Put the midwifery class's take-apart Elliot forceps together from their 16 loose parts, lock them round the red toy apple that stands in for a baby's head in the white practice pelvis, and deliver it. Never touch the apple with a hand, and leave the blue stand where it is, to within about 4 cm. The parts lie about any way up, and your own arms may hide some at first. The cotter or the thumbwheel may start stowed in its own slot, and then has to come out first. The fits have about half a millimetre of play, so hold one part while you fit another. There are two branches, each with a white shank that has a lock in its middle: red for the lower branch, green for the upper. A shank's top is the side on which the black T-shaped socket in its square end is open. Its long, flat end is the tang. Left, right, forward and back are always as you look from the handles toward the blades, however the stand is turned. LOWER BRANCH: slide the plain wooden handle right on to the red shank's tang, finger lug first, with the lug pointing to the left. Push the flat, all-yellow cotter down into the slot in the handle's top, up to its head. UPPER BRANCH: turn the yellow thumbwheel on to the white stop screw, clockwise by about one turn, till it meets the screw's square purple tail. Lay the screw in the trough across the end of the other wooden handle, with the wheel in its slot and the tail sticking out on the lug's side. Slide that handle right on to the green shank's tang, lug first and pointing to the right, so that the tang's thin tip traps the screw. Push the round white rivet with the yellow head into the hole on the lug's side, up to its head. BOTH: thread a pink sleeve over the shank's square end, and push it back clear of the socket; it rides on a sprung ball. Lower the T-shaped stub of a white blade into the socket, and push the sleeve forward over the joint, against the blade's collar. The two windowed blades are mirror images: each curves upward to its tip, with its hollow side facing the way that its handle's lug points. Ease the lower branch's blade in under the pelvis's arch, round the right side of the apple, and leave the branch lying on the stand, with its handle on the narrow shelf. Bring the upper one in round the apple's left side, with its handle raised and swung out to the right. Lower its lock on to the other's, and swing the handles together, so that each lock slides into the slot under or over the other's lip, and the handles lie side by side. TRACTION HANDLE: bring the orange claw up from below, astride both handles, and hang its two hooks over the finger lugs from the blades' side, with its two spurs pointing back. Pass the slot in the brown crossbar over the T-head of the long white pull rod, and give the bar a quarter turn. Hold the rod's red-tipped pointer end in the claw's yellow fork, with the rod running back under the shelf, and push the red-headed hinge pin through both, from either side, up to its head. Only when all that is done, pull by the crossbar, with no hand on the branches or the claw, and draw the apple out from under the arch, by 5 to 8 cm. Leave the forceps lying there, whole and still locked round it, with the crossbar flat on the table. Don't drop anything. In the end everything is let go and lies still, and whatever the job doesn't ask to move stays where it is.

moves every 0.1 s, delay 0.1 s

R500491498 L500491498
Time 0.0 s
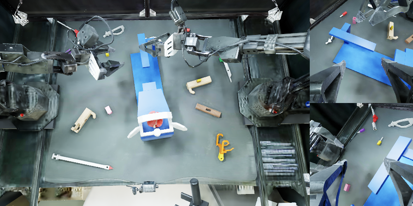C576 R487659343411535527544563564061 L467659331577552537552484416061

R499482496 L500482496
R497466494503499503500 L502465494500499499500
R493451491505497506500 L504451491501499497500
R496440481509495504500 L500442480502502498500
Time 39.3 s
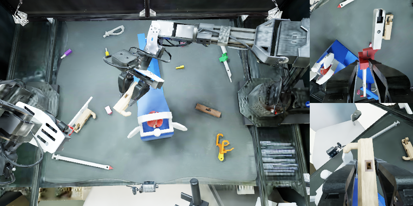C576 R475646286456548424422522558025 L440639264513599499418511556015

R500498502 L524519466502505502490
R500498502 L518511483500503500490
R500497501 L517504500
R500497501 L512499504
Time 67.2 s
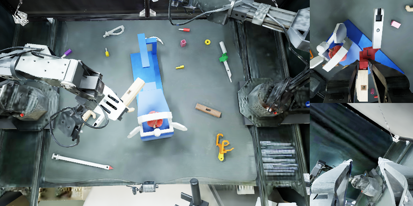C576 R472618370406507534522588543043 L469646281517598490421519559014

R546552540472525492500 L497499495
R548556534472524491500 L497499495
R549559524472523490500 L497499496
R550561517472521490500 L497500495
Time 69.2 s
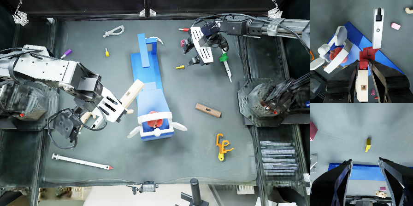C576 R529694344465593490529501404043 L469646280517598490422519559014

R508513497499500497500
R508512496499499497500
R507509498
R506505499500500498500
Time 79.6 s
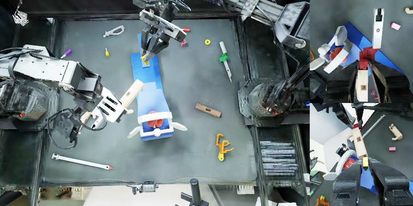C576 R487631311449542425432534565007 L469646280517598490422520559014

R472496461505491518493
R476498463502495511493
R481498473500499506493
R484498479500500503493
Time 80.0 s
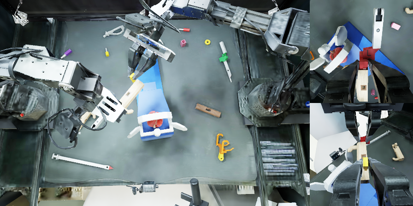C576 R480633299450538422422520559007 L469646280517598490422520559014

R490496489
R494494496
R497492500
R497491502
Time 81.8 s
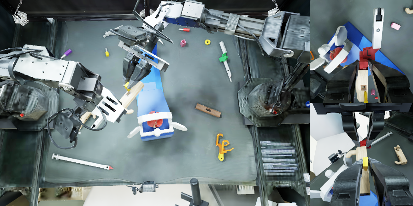C576 R477636295451538422422521559007 L469646280517598490422520559014

R499493502
R498491502
R497488503
R497488503
R498491503
R499495502
R499498501
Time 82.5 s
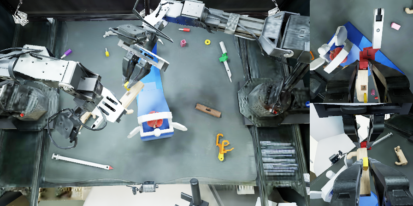C576 R477635295451537421422521559007 L469646280517598490422520559014

R499498501
R499497501
R499496501
R500496501
R500496501
R499496501
R499495501
R499496501
R499495501
R499496501
R499496501
R499496501
R499495501
R499496501
R500496501
R500496501
R500496501
R500496501
R500496501
R499496499502500501493
R498496497505499500493
R498496494506497500493
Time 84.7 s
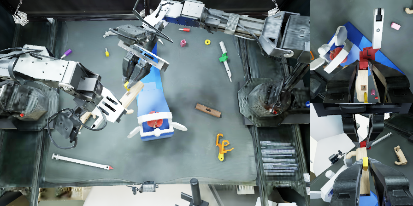C576 R477635295451538422422521559007 L469646280517598490422520559014

R497494492507497500493
R496494493507497499493
R497495492507496499493
R497496495505498500493
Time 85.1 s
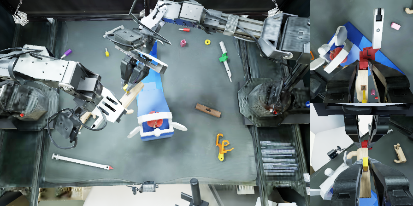C576 R476635292455546424420517558007 L469646280517598490422520559014

R498496497
R498497500500500500493
R499499500499501500493
hold
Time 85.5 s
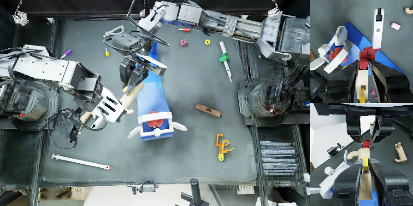C576 R476636291456548424419516557007 L469646280517598490422520559014

R499497500
R499497500
R500497501
R500498500
R500498500
R500497500
R500497500
R500497500
R500497500
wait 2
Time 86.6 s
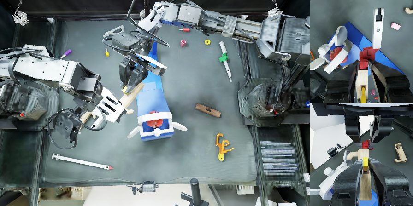C576 R476636291455547424420517557007 L469646280517598490422520559014

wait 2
R500499505500501500493
R501500510500503499493
R501500509
R501500507
R500500501501500500493
R501499495500499500493
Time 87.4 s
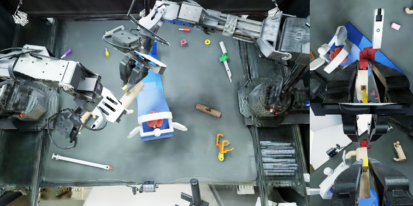C576 R475636293454547425421518559007 L469646280517598490422520559014

R501501495
R501503496
R501506496
R501507497
R502505497
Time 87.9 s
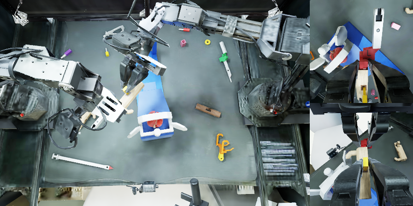C576 R476637292454547425421518559007 L469646280517598490422520559014

R501502498
hold
hold
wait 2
R501503499
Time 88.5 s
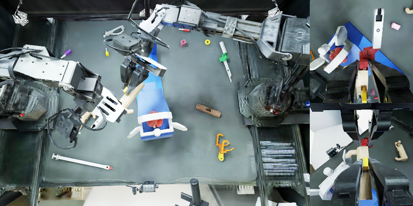C576 R476638292454547424421518559007 L469646280517598490422520559014

R502505498
R501507498
R501508500
R501508499
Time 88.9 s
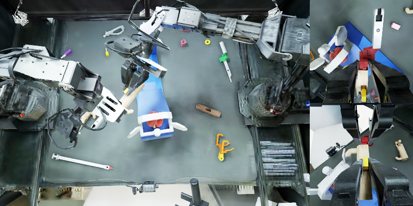C576 R476640291455547425421517559007 L469646280517598490422519559014

R501508499500501501493
R501505499
R501503499
R501502500
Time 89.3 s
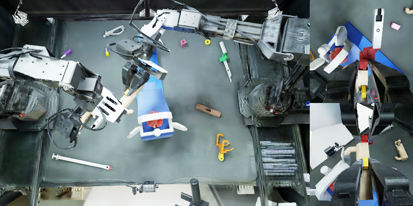C576 R476641291453547425421516559007 L468646280516598490422519559014

R500502499
R501503500
R501503500
R501503500
R501503499
R501502500
R501503500
R501502500
R501502500
R501502500
R500502500
R500502500
R500502500
R500502500
R500503501
R500502501
R500502500
R500502500
R500502500
R500501500
R500499500
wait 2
R500500500500500499516
R500499500500500499516
R500499501500500499512
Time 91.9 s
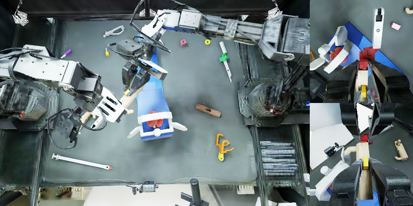C576 R476641291453547425421517560020 L469646280517598489422520559014

hold
hold
R498498501
R498498500
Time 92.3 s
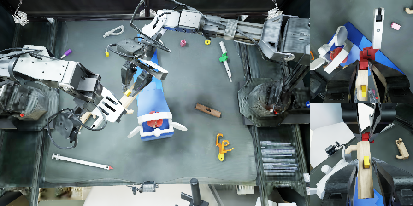C576 R477642291454547425421517559021 L469646280517598490422519559014

R498497500
R498498500
R498497501
R498498501
R503492508
R507487516
R513484526501501501500
R516481534501503502500
R520486546502506503522
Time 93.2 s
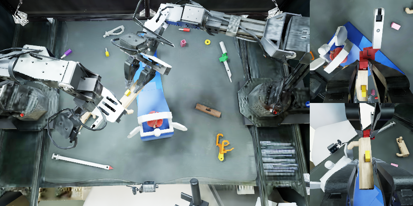C576 R480639295455548425421518559021 L469646280517598490422520559014

R524493554503508503522
R529506561504509502513
R531515564504510501500
R532522563503510501500
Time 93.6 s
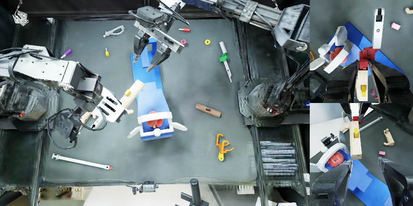C576 R489639317446550432426512567043 L469646280517598490422520559014

R533526561503510501500
R534531558502510501500
R535534557502509501500
R536537554502509501500
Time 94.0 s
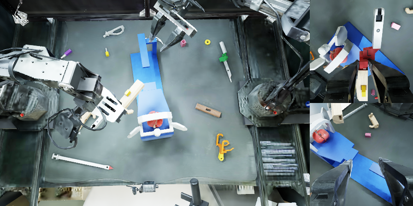C576 R500648338438551441434506575043 L469646280517598490422519559014

R538542552500509500500
R539546548500509500500
R540548546500509501500
R540550542499509501500
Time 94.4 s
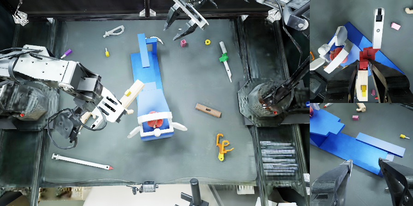C576 R513662355432552449441502581043 L469646280517598490422519559014

R541552540499509501500
R540554536499508501500
R540556533499508501500
R537555527499508501500
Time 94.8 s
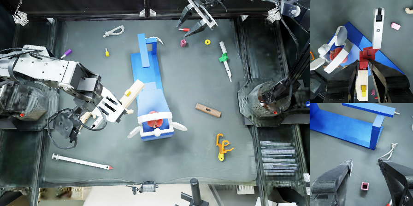C576 R526679369426551456448499585043 L469646280517598490422520559014

R534553522499507501500
R521543512498505501500
R509535504497504500500
R503522499497502500500
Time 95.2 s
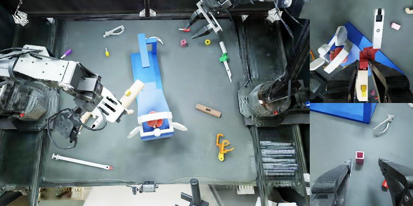C576 R533693376423551461453497588043 L469646280517598490422520559014

R501513497
R501507497
R502505497
R501504497
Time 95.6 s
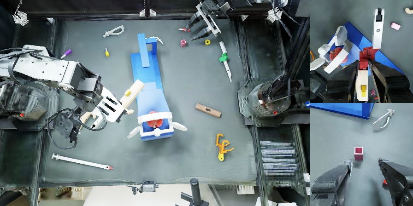C576 R533696376423550461454498589043 L469646280517598490422520559014

R501504497
R502504497
R502505497
R502504497
R502504497
R501504497
R502504498
R502505497
R499507493498502500500
R497510490498504501500
R494511487498505501500
R493510486499505502500
R495507489499503501500
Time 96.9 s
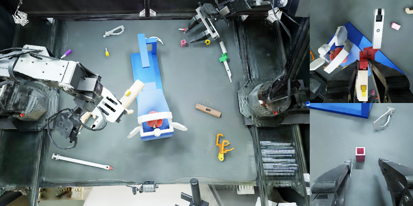C576 R532699374421549464458498591043 L469646280517598490422520559014

R498503494
R500500496
R501500497
R501500497
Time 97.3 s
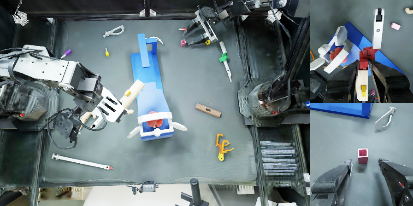C576 R531700372420549466459498591043 L469646280517598490422520559014

R500500497
R501500497
R501500497
R501500497
R501500497
R500500496
R500500498
hold
R497503497500500500496
R494506497
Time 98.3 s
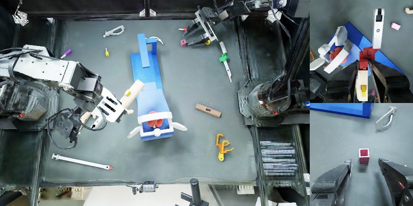C576 R531700372420549466460498592042 L469646280517598490422520559014

R492508495
R493510494
R494512495
R494512495
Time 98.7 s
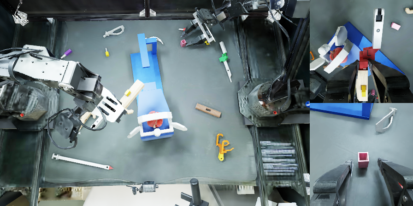C576 R529702371420549466460497591040 L469646280517598490422520559014

R496510495
R498507496
R500505497
R501505497
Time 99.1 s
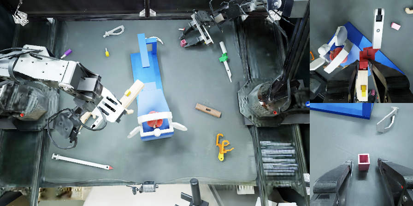C576 R527703371420549466460497591040 L469646280517598490422520559014

R501505497
R501505497
R501505498
R501504498
R501503498
R500503498
R500503499
R500502499
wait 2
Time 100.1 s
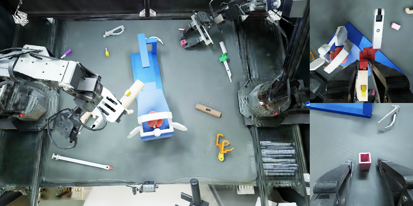C576 R528704370420549466460498591040 L469646280517598490422520559014

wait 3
R500501499500500500460
R500501499499500500460
R500500500500500500474
R500500500500500500483
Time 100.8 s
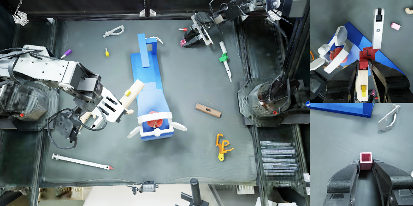C576 R528704370420549466460498592017 L469646280517598490422520559014

R500500500500500500483
R500500500500500500483
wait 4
R500491500 L503496506506502498490
R501482500 L507492512513503496490
R495469498501499501490 L513483519521506493490
R490462496502498502490 L518477522527507491490
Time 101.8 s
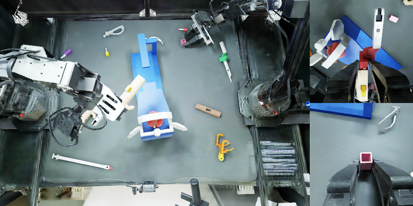C576 R527700370420549466460499592017 L470643285520598502424514563014

R479455490504496503490 L522470528532508489490
R470451486506495504490 L525466532536508488490
R462448481507494505490 L526459533538508486490
R458445480507494506490 L526455533538507485490
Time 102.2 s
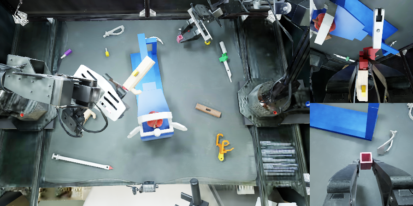C576 R520688365420548463456494590017 L476634295532589534429498571014

R456443479507494508490 L527451530538508485490
R457444478507494509490 L527449527538509485490
R457444477507494510490 L524452522536509487490
R457444475507493510490 L521456517535509489490
